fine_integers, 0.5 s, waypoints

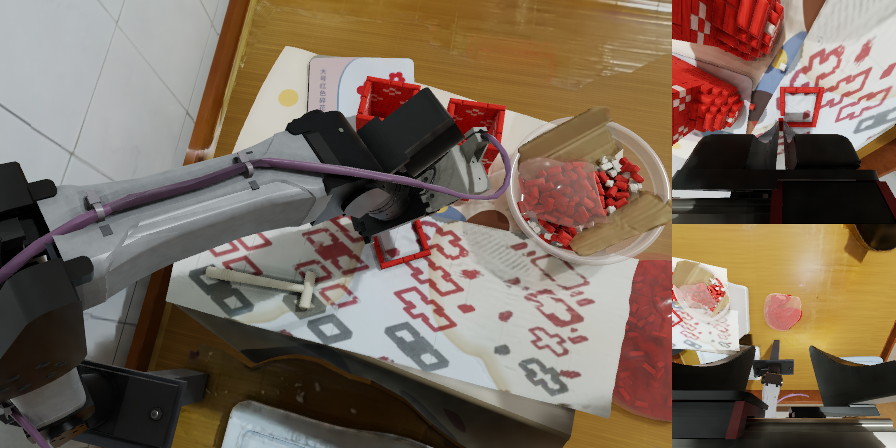R 272 -451 320, 47 -3 -88, -1 -100 2, 87. L 296 76 31, 15 -28 -95, -89 -45 -1, 6. Camera 132 49 639, 23 14 -96, 19 -98 -9
27244,-45113,32022,30211,-115,7632,8700,29626,7602,3058,25155,-15426,4136,614

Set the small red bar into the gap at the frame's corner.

27246,-45112,32035,30209,-119,7641,8700,29580,7648,3694,25125,-15393,4364,0
